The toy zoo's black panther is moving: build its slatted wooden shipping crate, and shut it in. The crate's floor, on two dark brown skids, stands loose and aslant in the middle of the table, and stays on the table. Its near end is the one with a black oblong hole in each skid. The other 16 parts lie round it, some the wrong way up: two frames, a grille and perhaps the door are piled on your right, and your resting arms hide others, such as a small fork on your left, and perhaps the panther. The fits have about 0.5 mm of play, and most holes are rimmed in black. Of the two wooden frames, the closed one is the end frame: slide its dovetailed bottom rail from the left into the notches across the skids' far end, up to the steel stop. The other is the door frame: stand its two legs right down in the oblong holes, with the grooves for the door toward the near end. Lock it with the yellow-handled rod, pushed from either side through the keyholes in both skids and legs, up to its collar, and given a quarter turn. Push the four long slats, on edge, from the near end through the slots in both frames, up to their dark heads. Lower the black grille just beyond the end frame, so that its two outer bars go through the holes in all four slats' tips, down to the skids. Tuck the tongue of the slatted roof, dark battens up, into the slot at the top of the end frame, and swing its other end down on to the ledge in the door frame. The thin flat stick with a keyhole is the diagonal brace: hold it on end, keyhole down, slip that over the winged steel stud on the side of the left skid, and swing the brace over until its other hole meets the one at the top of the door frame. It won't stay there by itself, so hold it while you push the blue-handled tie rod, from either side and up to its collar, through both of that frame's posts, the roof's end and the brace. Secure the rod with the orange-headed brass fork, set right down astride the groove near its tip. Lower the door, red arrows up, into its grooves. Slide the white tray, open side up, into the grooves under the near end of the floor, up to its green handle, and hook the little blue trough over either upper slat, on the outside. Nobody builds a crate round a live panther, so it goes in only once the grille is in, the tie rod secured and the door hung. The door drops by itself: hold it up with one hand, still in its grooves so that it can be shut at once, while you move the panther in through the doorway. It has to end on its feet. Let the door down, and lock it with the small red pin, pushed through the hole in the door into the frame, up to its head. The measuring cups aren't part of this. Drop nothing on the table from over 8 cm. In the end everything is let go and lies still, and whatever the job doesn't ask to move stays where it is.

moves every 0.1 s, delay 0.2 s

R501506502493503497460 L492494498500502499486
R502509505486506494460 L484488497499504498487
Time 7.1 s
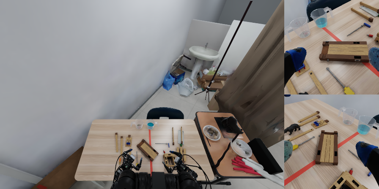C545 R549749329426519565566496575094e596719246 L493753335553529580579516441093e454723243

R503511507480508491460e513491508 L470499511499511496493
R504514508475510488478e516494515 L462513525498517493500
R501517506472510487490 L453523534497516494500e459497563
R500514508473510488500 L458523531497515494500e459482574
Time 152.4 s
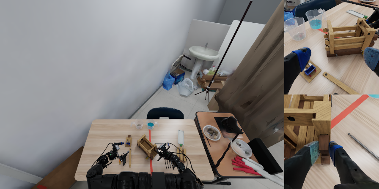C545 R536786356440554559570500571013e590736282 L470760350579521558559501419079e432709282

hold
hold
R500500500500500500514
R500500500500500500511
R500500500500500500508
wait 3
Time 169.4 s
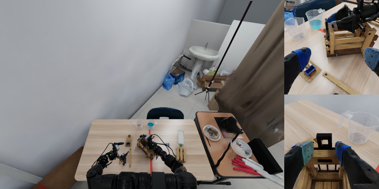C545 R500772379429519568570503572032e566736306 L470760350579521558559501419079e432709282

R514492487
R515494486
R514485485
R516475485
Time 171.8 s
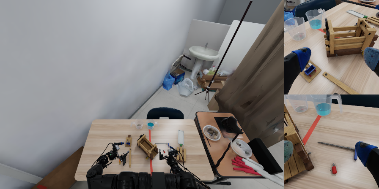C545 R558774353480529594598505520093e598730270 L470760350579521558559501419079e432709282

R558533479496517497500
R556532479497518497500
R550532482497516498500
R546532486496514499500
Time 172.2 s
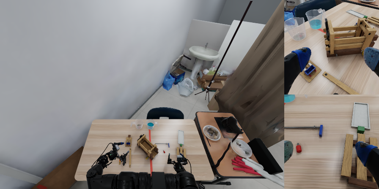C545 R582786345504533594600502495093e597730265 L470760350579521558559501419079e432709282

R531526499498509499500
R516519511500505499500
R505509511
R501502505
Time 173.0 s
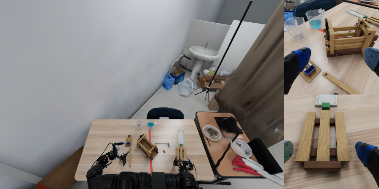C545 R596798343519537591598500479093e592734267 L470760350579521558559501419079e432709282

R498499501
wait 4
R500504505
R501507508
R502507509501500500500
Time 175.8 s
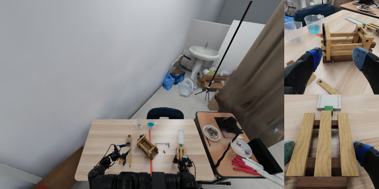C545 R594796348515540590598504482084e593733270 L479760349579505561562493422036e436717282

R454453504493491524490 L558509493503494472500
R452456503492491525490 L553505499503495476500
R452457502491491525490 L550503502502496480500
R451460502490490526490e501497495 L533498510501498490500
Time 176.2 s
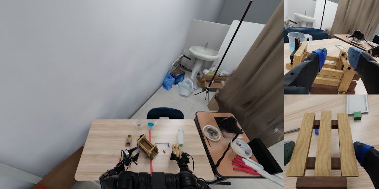C545 R577780349491554584593534488084e602724265 L503763347569472567560472426032e449732284

R450462503490490527490e493508496 L522493515
R450466504491492528490 L507493512
R450469504491491528490 L502496506
R451472506491492528490e456541502 L501499502
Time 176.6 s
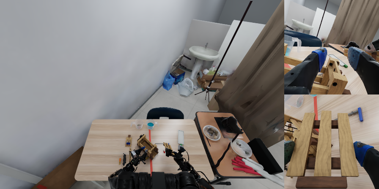C545 R557767348458558570575565491084e600725265 L512762350566466567559467426032e458738286

R452474506490493529490 L501498502
R457479506491494526490 L500498502
R462482506491494523490 L500498502
R471486505493496518490 L499499502
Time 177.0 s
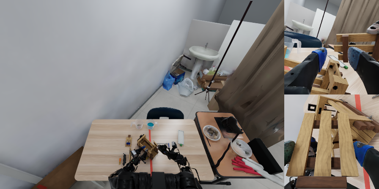C545 R536758348429546554547587487084e586737267 L513762351566466567559467426032e458738286

R479489506496498514490e472511509
R491494504498499507490
R499497504
R503499504
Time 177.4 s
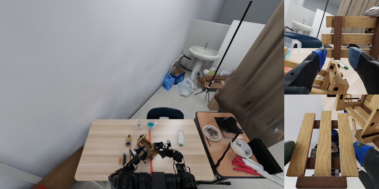C545 R526754349418534545529594481084e576742271 L513762351566466567559467426032e458738286

R503499503
R503499503
R502499503
R501499502
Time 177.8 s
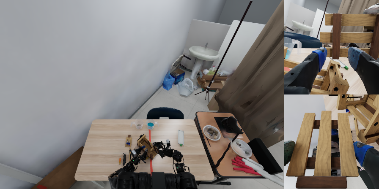C545 R526754349418534546529594481084e575743271 L513761351565466567559467426032e458738286

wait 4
L504496505
L508494509500499500500
L509492510
L507493507
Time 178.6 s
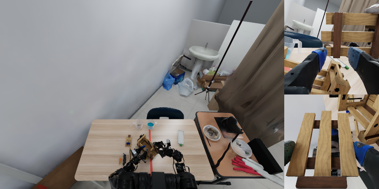C545 R526754350418534546529594481084e575743272 L514761353565466568560467427032e458738287

L505495506
L505496505
L506497505
L505496505
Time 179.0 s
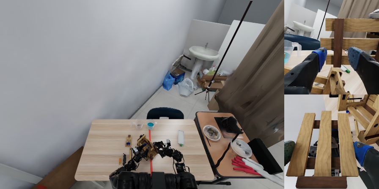C545 R526754350418534546529594481084e575743272 L516759356565466568560467427032e459739288

L505497505
L503498503
L502499501500500500468
L500500500499499500468
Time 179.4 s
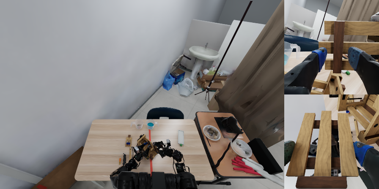C545 R526754350418534546529594481084e575743272 L518758357565465568559467427032e460739289

L500500500499499500482
L498501500500499500487
L498500500500500500487
L499501500499500500487
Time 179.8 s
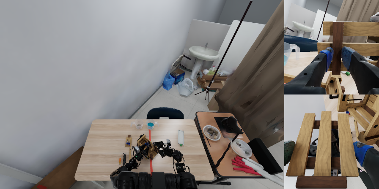C545 R527754350418534546529594481084e575743272 L518757357565466568560467427013e460739289

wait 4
R500500500500500500514
R500500500500500500510
R500500500500500500508
L502500498
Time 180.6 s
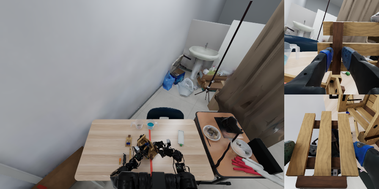C545 R527754350418534547529594481092e575743272 L518758358564466569560466428013e460739289

L502500498
L502500498
R510496494 L501501499
R520492488
R526491486
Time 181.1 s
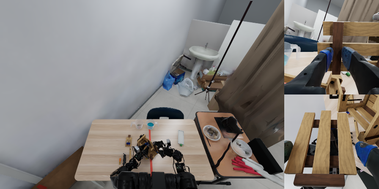C545 R527753349418534546529594482092e575743271 L518757358564466569560466427013e460739289

R523492488
R519493490
R514495493e492501494
R511496494e489502496
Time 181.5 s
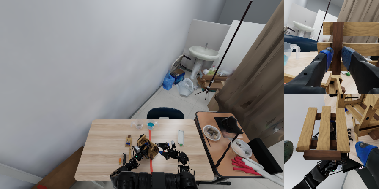C545 R536750344418535546529594481092e575742267 L518757358564466569560466427013e460739289

R509496495
R508496496
R507497496
R506497496e490502499
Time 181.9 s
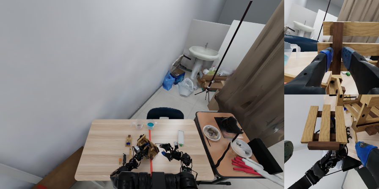C545 R540748342418535546529594481092e573742265 L518757358564466569560466427013e460739289

R507498495e489502500
R506496497
R505497499
R502499500
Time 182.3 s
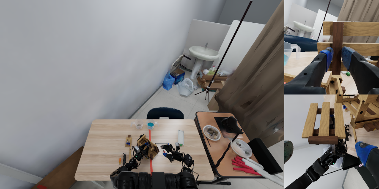C545 R542748341418535546529594481092e572743265 L518757358564466569560466427013e460739289

hold
hold
hold
R504500495506499497488 L500502501496502506490
R507501490511498493488 L499504503491503512490
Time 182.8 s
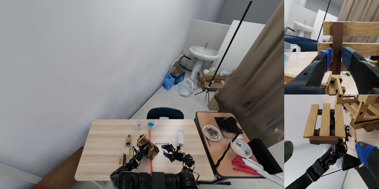C545 R543747341418535546529594481092e572742264 L518757358564466569560466427013e459738289

R506502481517496489493 L497504506486505518490
R505503476523495486500 L497504507483506522490
R506504475525495485500 L496502507482507524490
R507504476525495485500e504481464 L497498509482507524490
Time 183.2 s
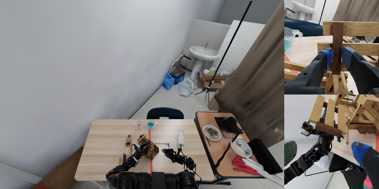C545 R545748334420534550544590508081e572740257 L518763359574500567563467430014e452733289

R514506483525495485500e511481471 L497499510482507524490
R518509486524494484500 L497500509482507524490
R528512496525495484500 L497501509483507524490
R535515501525495484500e615419507 L497503508482508524490
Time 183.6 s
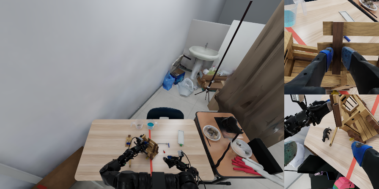C545 R549749327423531556559568544081e577732246 L515765362572544553568471432014e446726295

R539520502525490482500 L498504508483507522490
R548522506530488480500 L498504509484506521490e522496532
R554522509532486479500 L496506509484506521490e526496532
R557521510532486479500e535480549 L497504510485505520490
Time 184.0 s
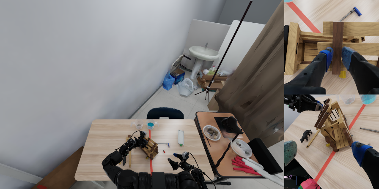C545 R562753332429527565570541559081e597719249 L513768364555578530569477432014e450722307

R549516510526489483500 L496505512487504518490
R539513509517493487500 L495510508486505517490
R520507506506499494500e507496518 L492515508491503511490
R506502502e509489512 L492517509496501504490
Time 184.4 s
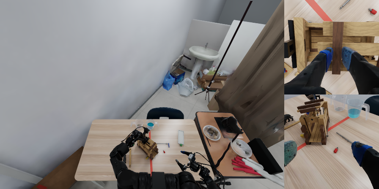C545 R579760335426522563565503576081e608713261 L511771367533594509570482431014e461719318

L494512505
L496504502
L503499500
L503498500
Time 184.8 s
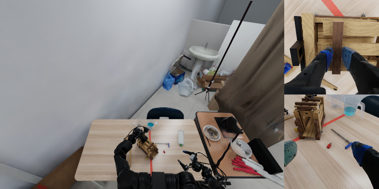C545 R580761335426524563565501576081e610712264 L508776369529595505571482432014e466718321

L502498500
L502499500
hold
hold
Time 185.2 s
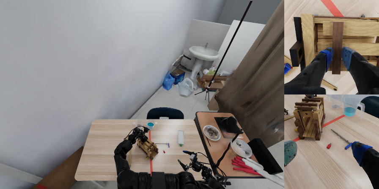C545 R580760335426523563565501576081e610712264 L508776370530595506571482432014e466718321

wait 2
L499499501501500500490
L498499503
L498499502
L497500502
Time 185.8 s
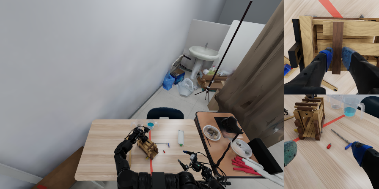C545 R580760335426523563565501576081e610712264 L509775370530595506570482431014e466718321

L497501501
L498501501
L498500501
L498500501
hold
L497501502501500501490
L496501503
L496501503
L497501502
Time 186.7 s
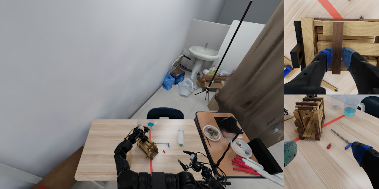C545 R580760335426523563565501576081e610712264 L509775370530595507570483431014e466718321

L497501502
L498500502
L498500502
L497501502
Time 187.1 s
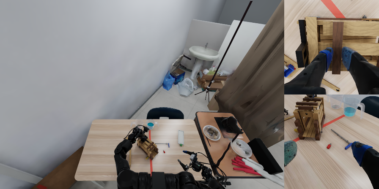C545 R580760335426523563565501576081e610712264 L507775371530595507570483431014e466718321

L498501501
L498501501
hold
hold
